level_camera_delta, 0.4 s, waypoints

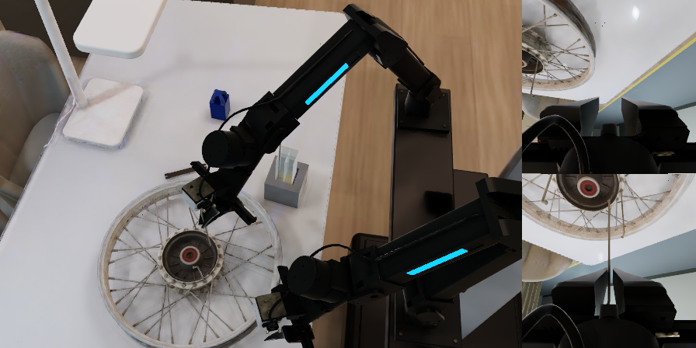R -111 936 474, -51 74 -44, 66 0 -75, 2. L 13 979 276, -66 72 -19, 27 0 -96, 25. Camera 1218, 0 85 53, 100 0 0

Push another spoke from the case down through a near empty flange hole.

R493562499498501503498 L500500500500500500501
